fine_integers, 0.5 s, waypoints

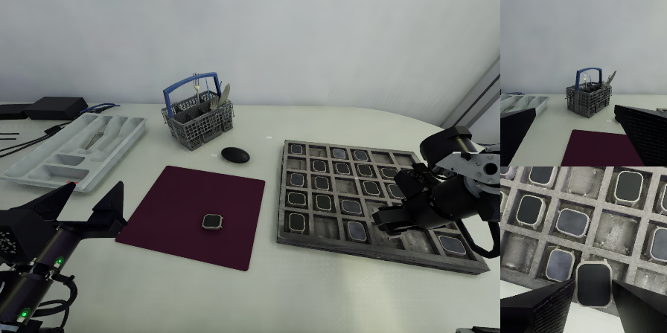R 229 -300 83, 20 2 -98, 11 -99 0, 39. L 241 296 202, 100 1 -4, 1 -100 2, 88. Camera 32 8 481, 69 1 -73, 1 -100 -1
22922,-29965,8256,-31107,-1797,-3208,3861,24122,29584,20212,22554,252,21764,8780

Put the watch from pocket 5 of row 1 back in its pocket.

21661,-38576,6767,-31391,2307,-3263,2744,24122,29584,20212,22554,252,21764,8780
